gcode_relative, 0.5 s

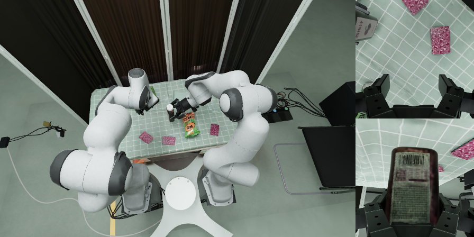R 421 9 132, -22 83 -51, -96 -27 -3, 58. L 396 146 251, 1 3 -100, -66 75 1, 64. Camera -164 -11 1188, 46 -2 -89, -8 -100 -2

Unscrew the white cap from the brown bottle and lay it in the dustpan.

T1 G91 G1 X-1.5 Y3.9 Z-42.5 A-0.2 B0.0 C0.1 S18.0
T2 G91 G1 X12.4 Y-75.8 Z-35.3 A-0.1 B0.1 C0.3 S64.1
